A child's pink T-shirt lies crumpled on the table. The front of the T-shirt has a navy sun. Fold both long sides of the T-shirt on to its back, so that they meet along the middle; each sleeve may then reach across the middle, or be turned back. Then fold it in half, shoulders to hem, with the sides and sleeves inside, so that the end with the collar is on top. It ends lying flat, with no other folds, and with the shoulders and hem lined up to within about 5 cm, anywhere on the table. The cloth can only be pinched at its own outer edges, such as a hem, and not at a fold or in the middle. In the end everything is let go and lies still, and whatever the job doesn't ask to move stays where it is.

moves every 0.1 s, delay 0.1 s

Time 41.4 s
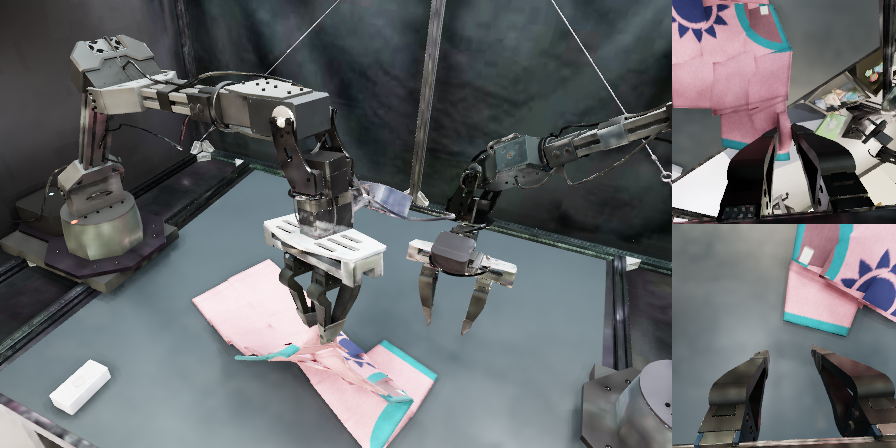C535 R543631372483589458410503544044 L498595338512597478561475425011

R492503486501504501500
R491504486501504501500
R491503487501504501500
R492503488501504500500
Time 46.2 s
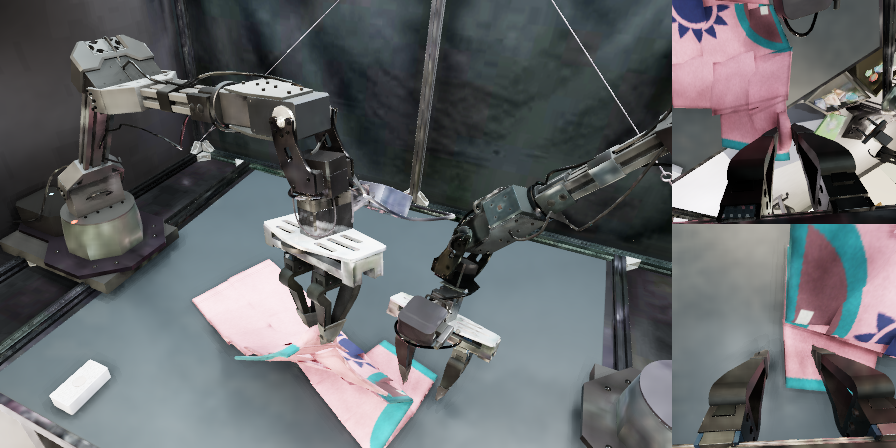C535 R533643355475589462419502558044 L498595338512597477561475425011

R501511496
R501511497
R501511497
R502511497
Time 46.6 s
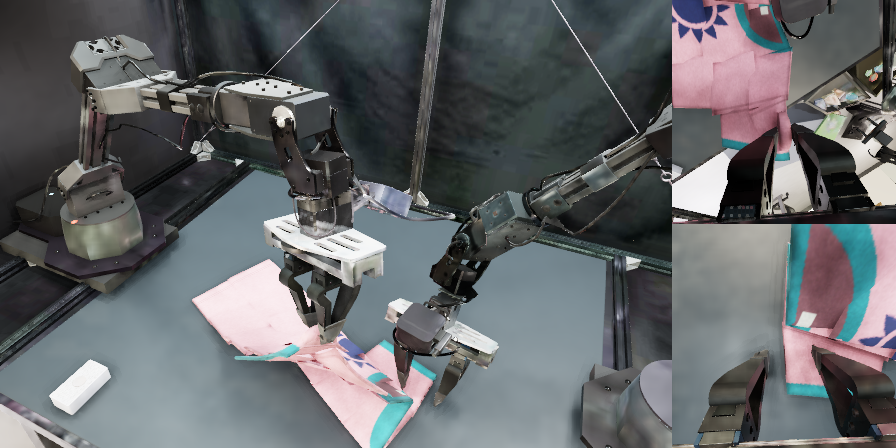C535 R532645354475589462419502558044 L498595338512597477561475425011

R503511497
R504509497500500498460
R504508498500499498460
R508508497499499497471
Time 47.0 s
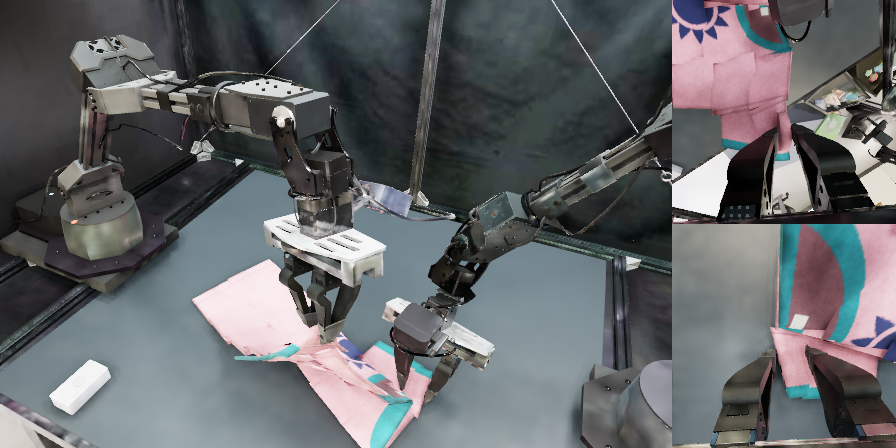C535 R530645354473589463419499559022 L498595338512597477561475425011

R509509499499500497487
R508509500499500497489
R508509500499500497489
R508509500499499497489
R508509499499499497490
R508508500
R508507500499500497490
R508508500499500497490
R500500500500500500490
hold
hold
R502501501
R502501500
R502501500
R502501501
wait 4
R503495503
R505489506
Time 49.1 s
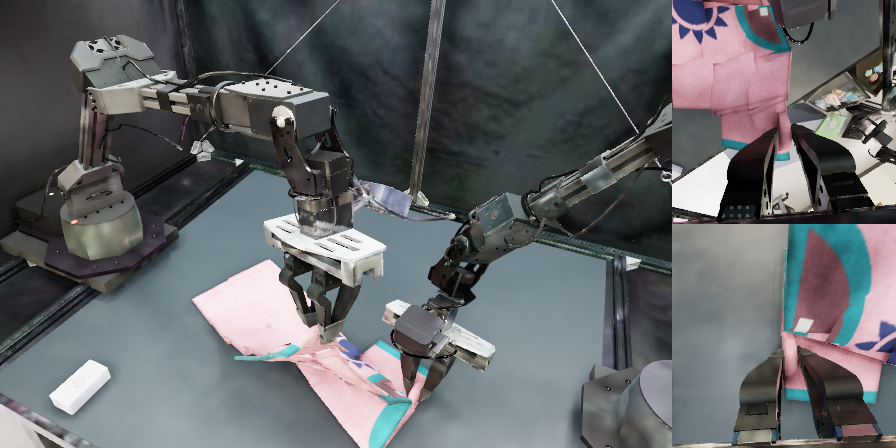C535 R531645353473589463419500558011 L498595338512597477561475425011

R506489509
R504492509500498501490
R502494509
R500495509501498502490
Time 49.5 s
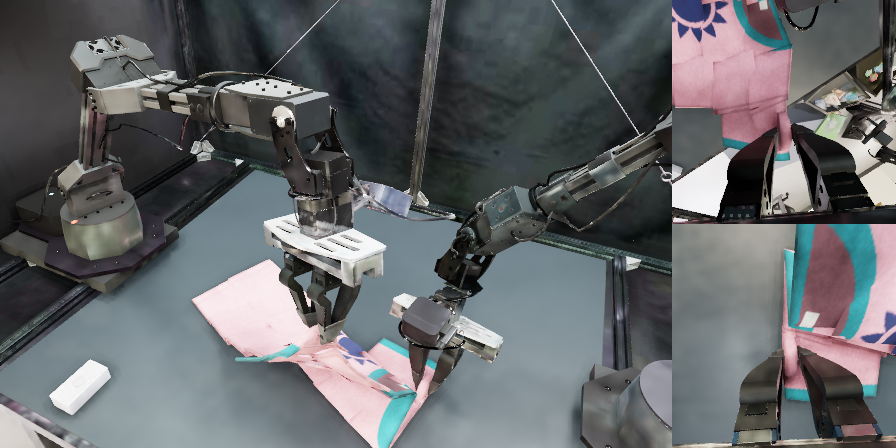C535 R534643355475589462418502558011 L498595338512597477561475425011

R499494510501498502490
R498494510501498503490
R497493509501498503490
R496494509502498503490
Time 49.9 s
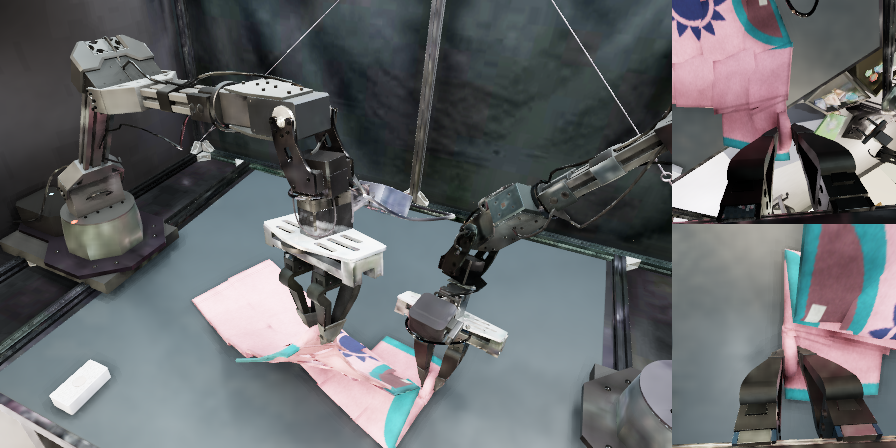C535 R536643357476589461417503556011 L498595338512597477561475425011

R495493508502498502490
R495494508502498502490
R496494508501499503490
R496494509501499503490
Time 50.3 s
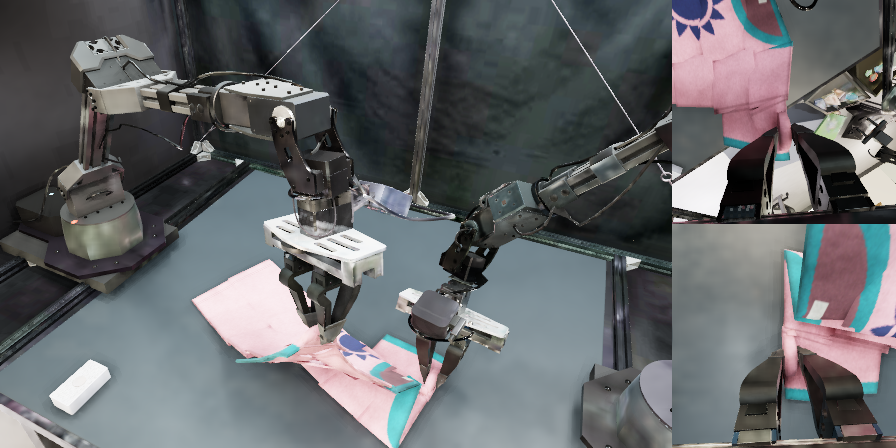C535 R537643358477589461416503555011 L498595338512597477561475425011

R496494509501499502490
R496494507
R496495507501498502490
R496495508501498503490
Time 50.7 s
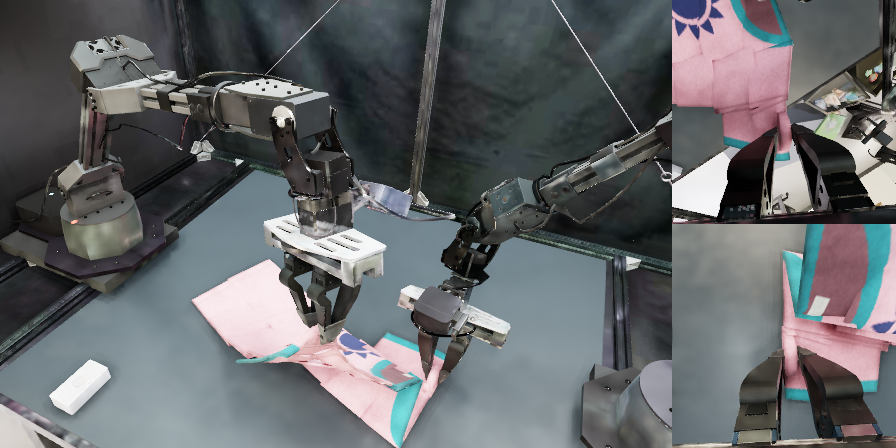C535 R538642359478589461416503554011 L498595338512597477561475425011

R496495508501498503490
R496495509501499502490
R496495507
R495495507
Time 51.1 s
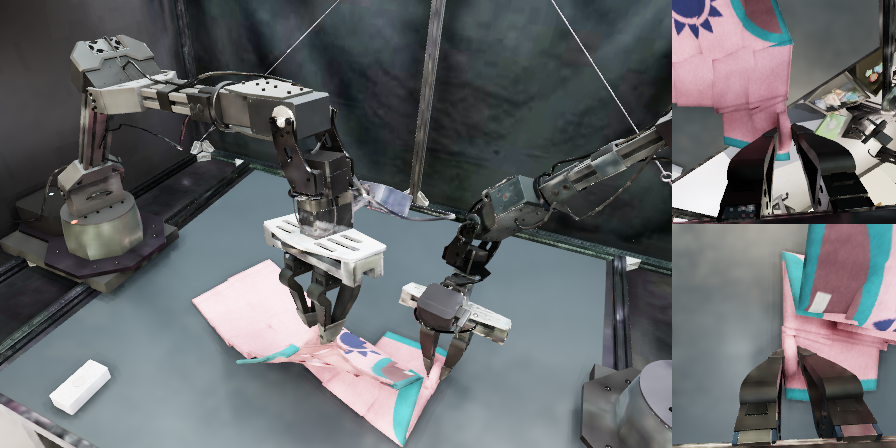C535 R539642360478589460415502553011 L498595338512597477561475425011

R495496505
R494496505
R494496505
R493496505502499503490
R495496504
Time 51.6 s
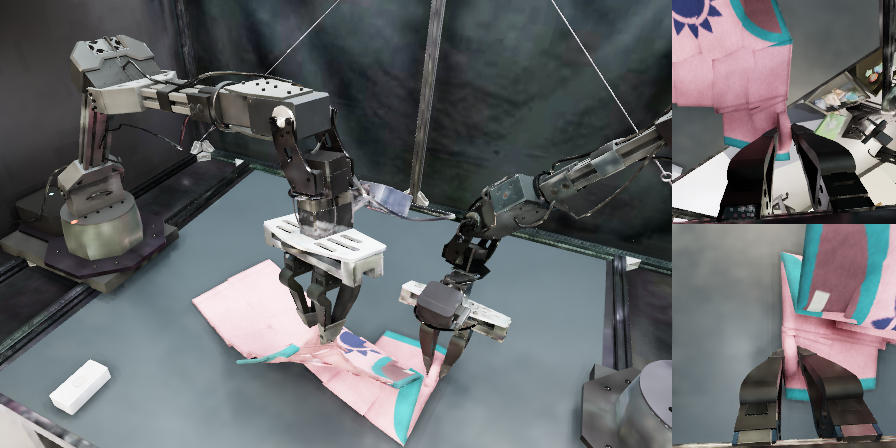C535 R538642361477589460415502553011 L498595338512597477561475425011

R497498502
R497498502
hold
hold
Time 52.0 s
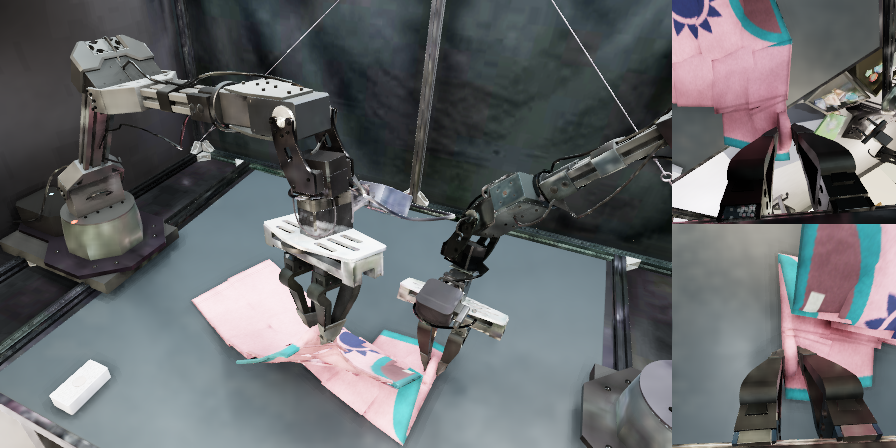C535 R537641362476589461415500552011 L498595338512597477561475425011

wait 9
R501501501
R502500502
R503500503
R503500503
R503500503
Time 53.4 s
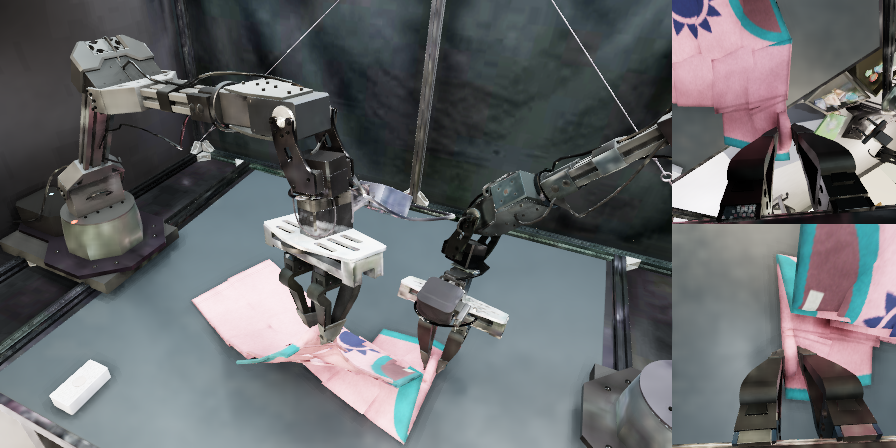C535 R538641362476589462415499552011 L498595338512597477561475425011

R504501503499499499490
R504500502
R503500503
R503501503
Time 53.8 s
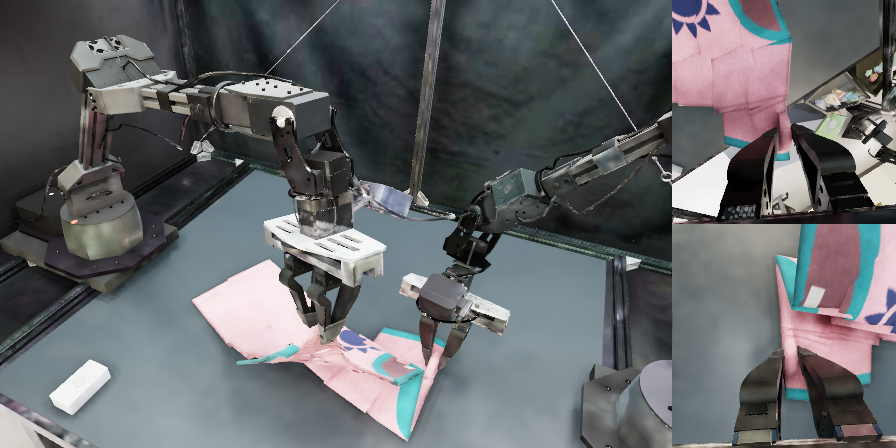C535 R538641364476589461415499552011 L498595338512597477561475425011

R503502503
R503502503
R504502502499499499490
R504502502
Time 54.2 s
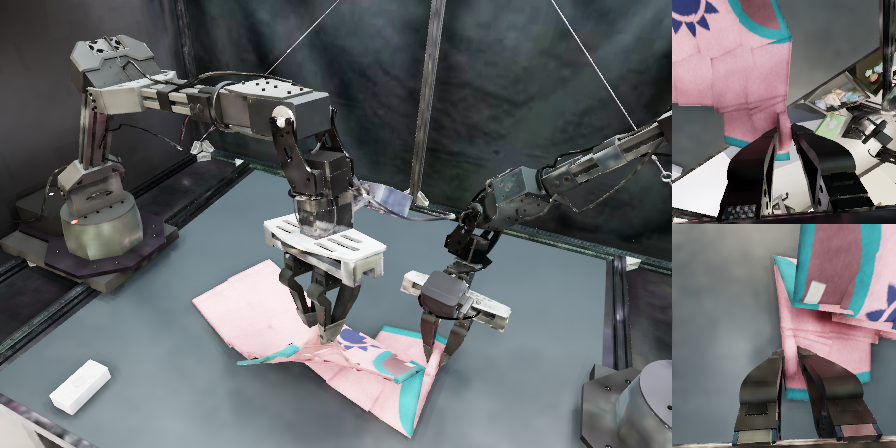C535 R539640365476589461414499552011 L498595338512597477561475425011

R504503502
R505503502
R505503502499499499490
R504503502
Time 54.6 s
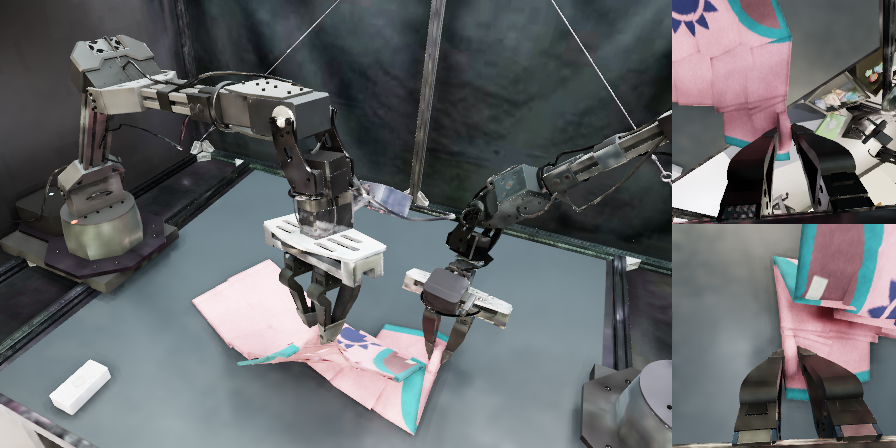C535 R540640366476589461414499551011 L498595338512597477561475425011

R504503502
R504503501
R504503501499498499490
R504503502
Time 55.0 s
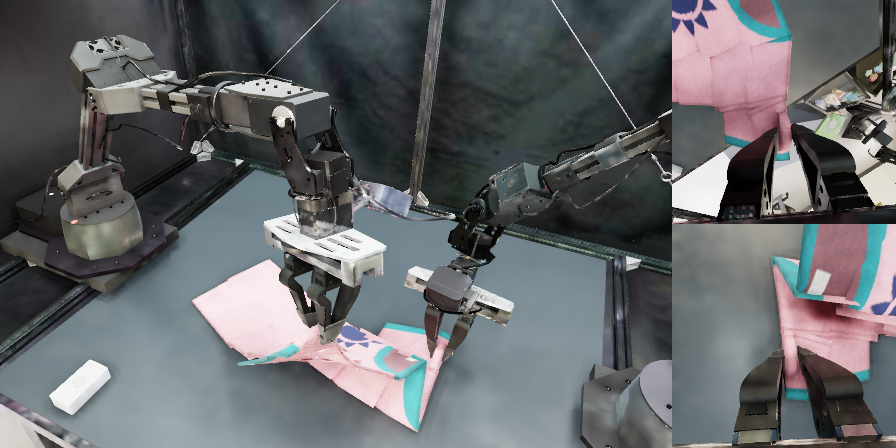C535 R541640367476589461414499550011 L498595338512597477561475425011

R505504502
R505504502
R504504502
R504503502
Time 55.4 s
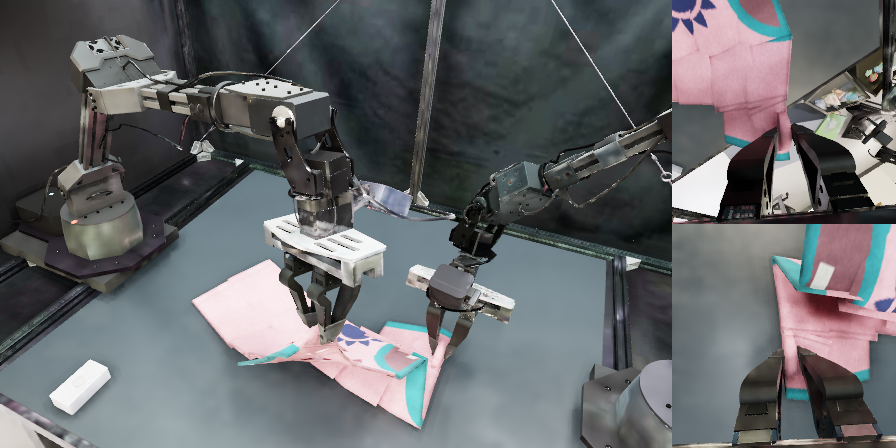C535 R541640368476589461413498550011 L498595338512597477561475425011

R504503501
R504503502
R505503502499499498490
R505503502
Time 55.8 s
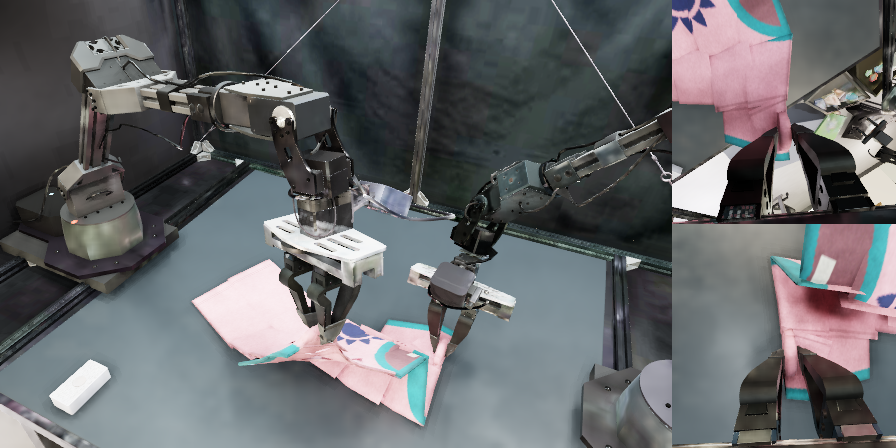C535 R542640369476589461413498549011 L498595338512597477561475425011

R504504502
R504503502
R504503502
R505503501499498499490
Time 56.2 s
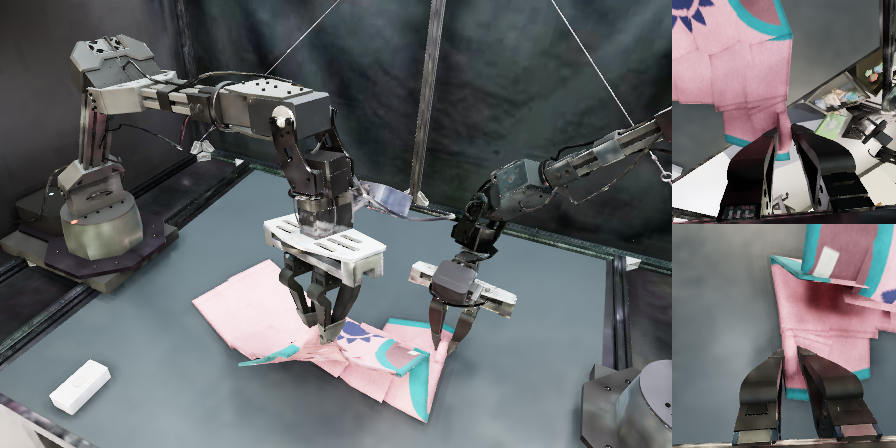C535 R543640370477589461413499549011 L498595338512597477561475425011

R504503502
R504503502
R504504502
R505504501
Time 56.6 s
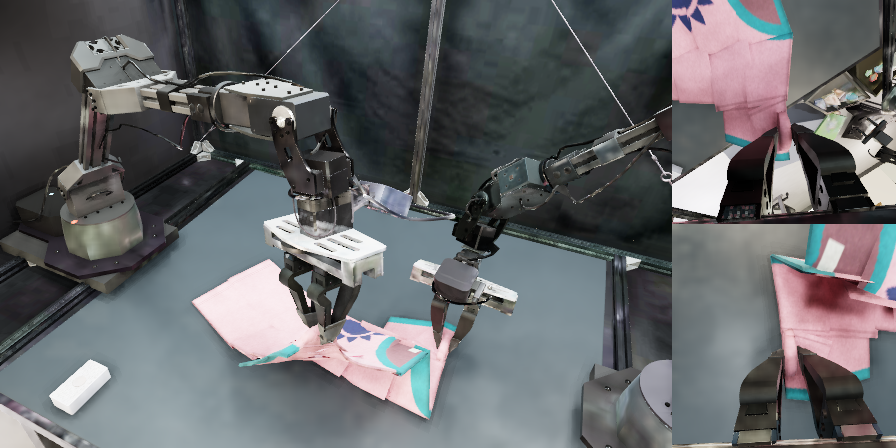C535 R544640371477589461412499548011 L498595338512597477561475425011

R505503502
R504503502
R505503502
R505503502498499499490
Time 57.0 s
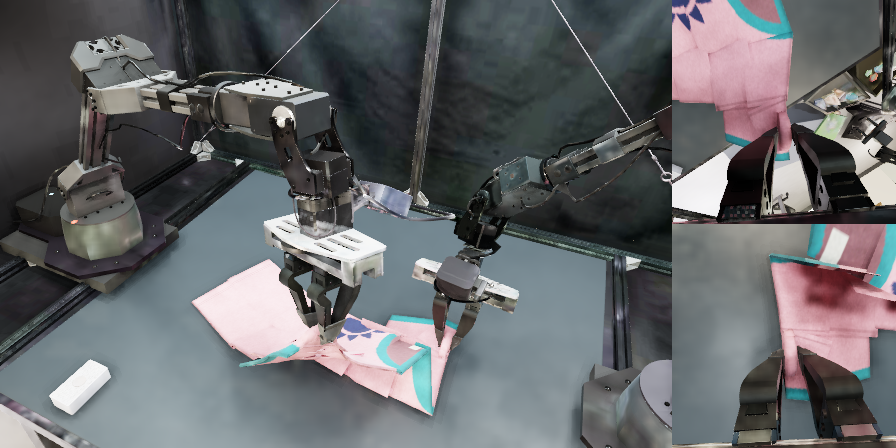C535 R545640372477589461412499548011 L498595338512597477561475425011

R504503501
R504503502
R504503501
R505503502499499499490
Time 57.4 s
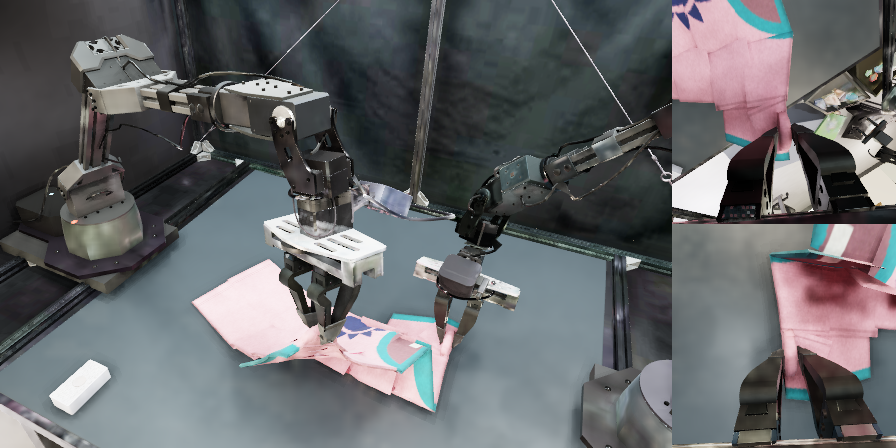C535 R545640373478589461412499547011 L498595338512597477561475425011

R505503502
R504503502
R504504501
R503503501
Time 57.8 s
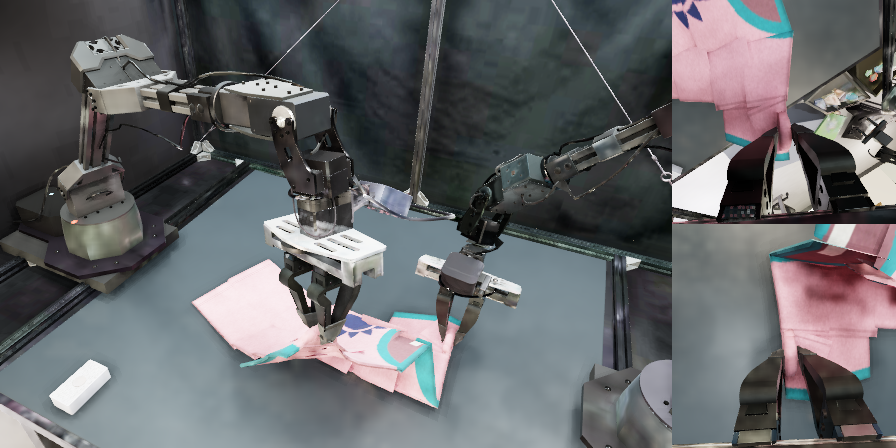C535 R546640375478589461411498546011 L498595338512597477561475425011

R503503499
R503503498
R502503498
R502503498
R501503499
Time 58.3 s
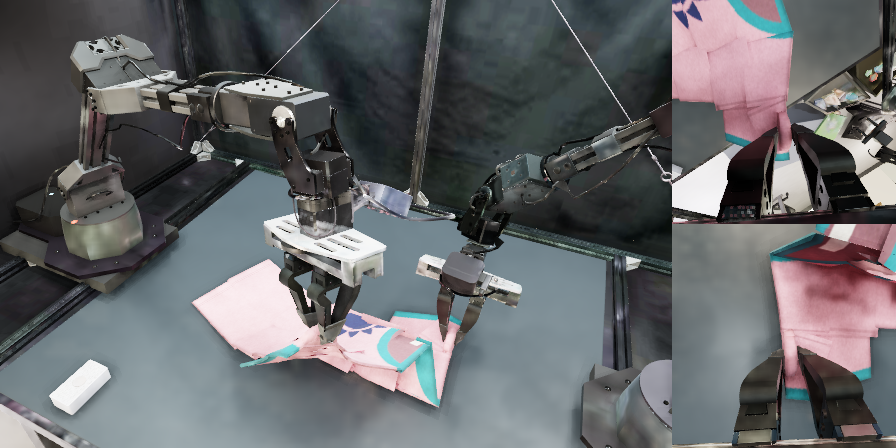C535 R547640375478589460411499546011 L498595338512597477561475425011

R501502500
hold
hold
hold
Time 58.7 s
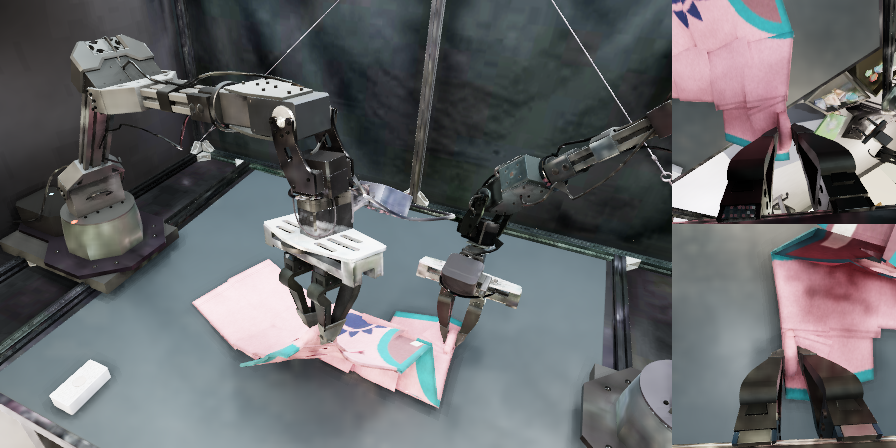C535 R547641375479589460411500546011 L498595338512597477561475425011

hold
R498482499499501499490 L494488496501501497490
R497464498 L488473492501502493490
R498450496498505500490 L480465490502506489490
R499447493498508500490 L475457489501509485490
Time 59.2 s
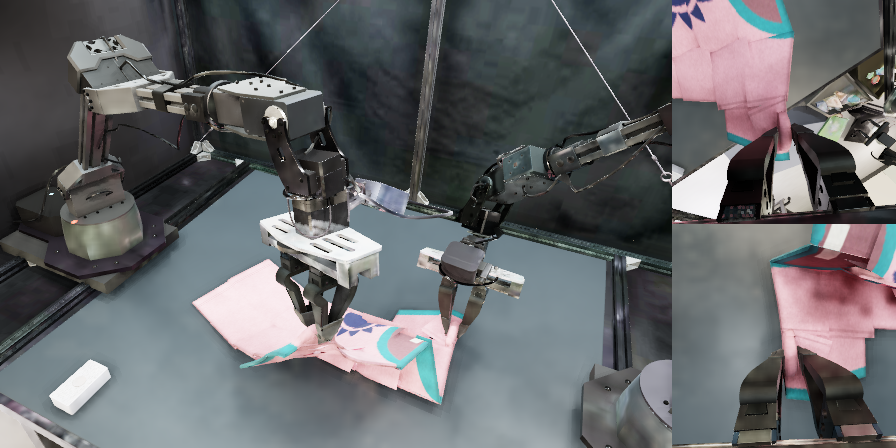C535 R547634374479588458412502548011 L497594337515597480560475424011

R500447491496510500490 L474456493500510484490
R500447490495511501490 L475461498501510485490
R501448488494511502490 L476465501501509487490
R500448488494511503490 L476466501501508489490
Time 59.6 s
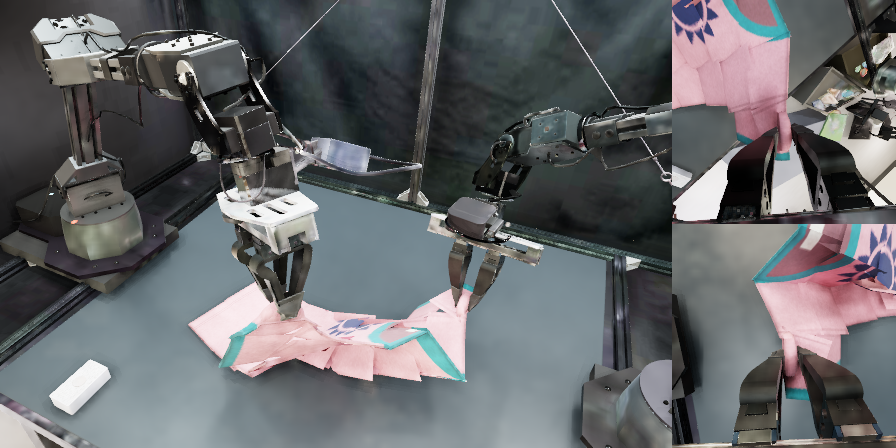C535 R547617371475586456419506558011 L488582334528594479546468418011

R500459491495509503490 L481474501501506492490
R499471493497506503490 L485480501500504495490
R498478495498505502490 L489485502500503497490
R497480495498505502490 L491485503500503497490
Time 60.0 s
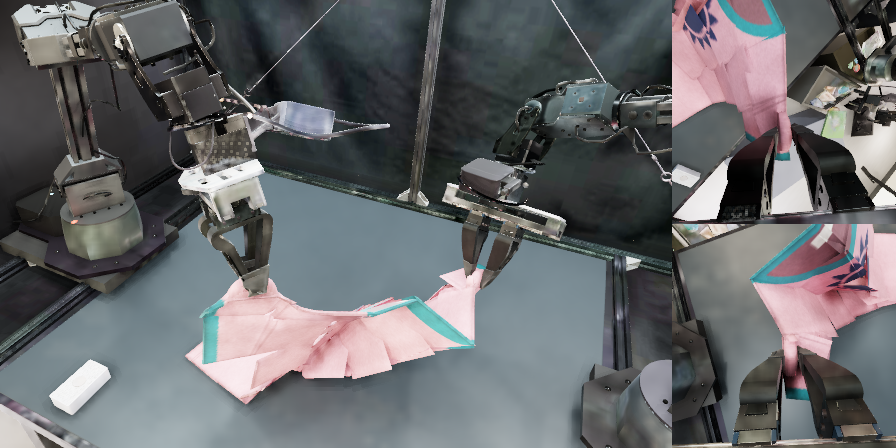C535 R548604368468583454425508565011 L483575334534591478539465415011

R498481496498505502490 L490485502500503497490
R498481496498505501490 L489485501499503497490
R498487498499504501490 L491489501499502497490
R497486496499503502490 L491489501500502497490
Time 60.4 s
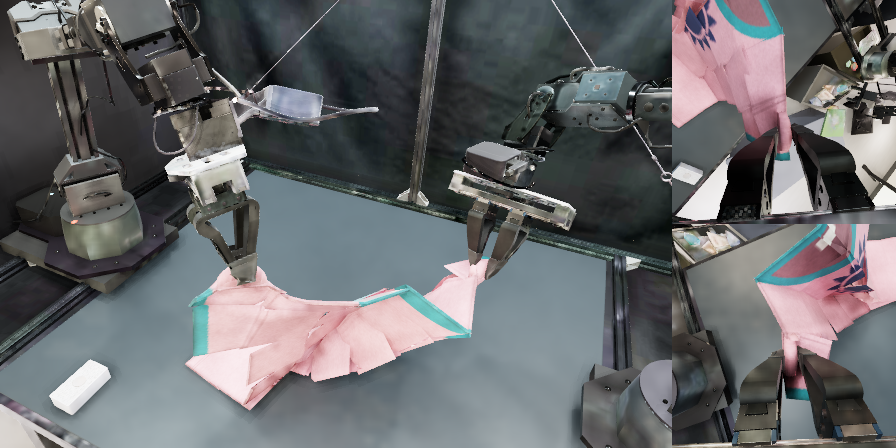C535 R548598366466581453428509569011 L480572334536591477537464414011

R497484495499504502490 L491488502500502498490
R497482495499505502490 L490487502499502498490
R496481495499505502490 L490485501499502497490
R496481494498505501490 L489486501499502497490
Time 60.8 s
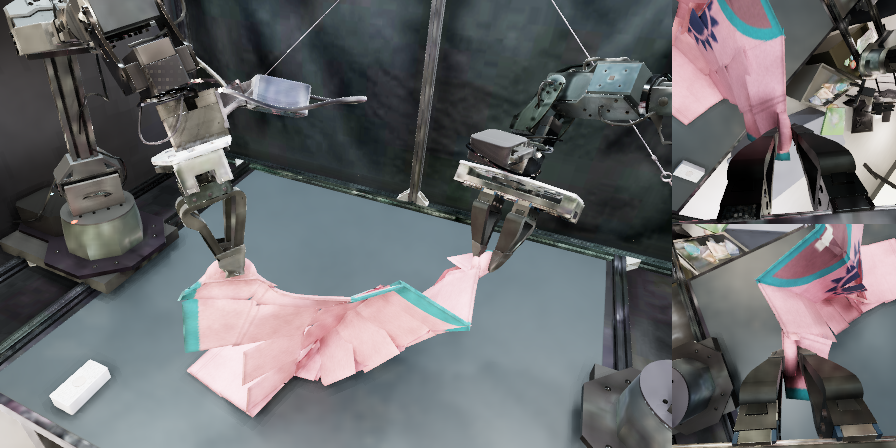C535 R548594364463580453431510572011 L478569334537590477535463414011

R496481494498505501490 L489487502500502497490
R497487496499503502490 L492490502
R496486495500503502490 L492490502499502498490
R496484494499504501490 L492489502499502497490
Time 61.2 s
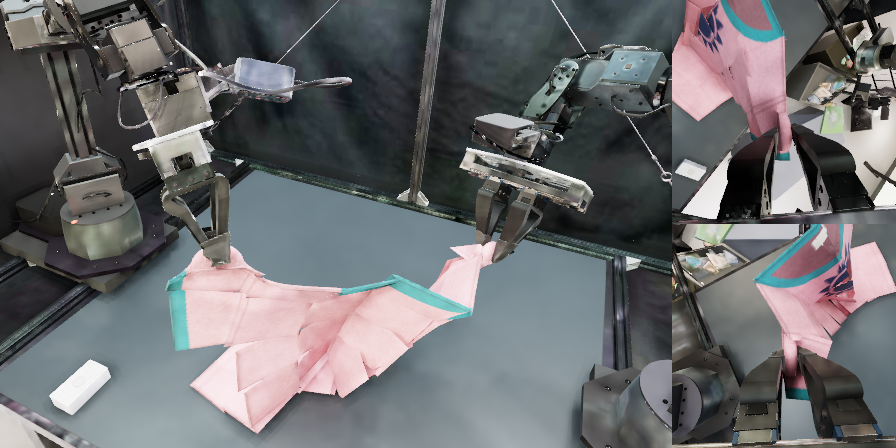C535 R547589363460579454435511575011 L476567334538589476533463413011

R495482493499505501490 L490487502499502497490
R495482492498504502490 L489488501499503497490
R494481492498504502490 L489488501499503497490
R494481492499504502490 L490489502500502497490
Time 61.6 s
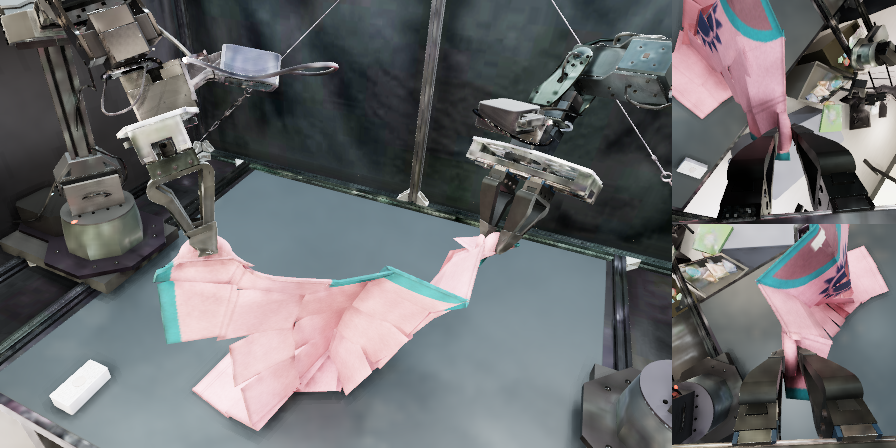C535 R547584361457578455440512579011 L473564335539588474531461413011

R495487494499502502490 L493491501500502497490
R495487493499503502490 L493492502500502497490
R495484493499504501490 L492492502500502497490
R494482492499504501490 L490489501499503497490
